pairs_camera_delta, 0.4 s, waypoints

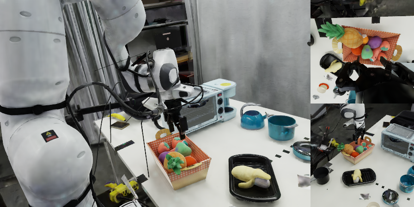R 90 129 874, 18 93 33, -44 -23 87, 80. Camera 589, -18 -93 -33

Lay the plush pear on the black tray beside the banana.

position x=+20 y=+68 z=+27 rotation rx=+0.0 ry=+0.0 rz=+0.0 grip=-1
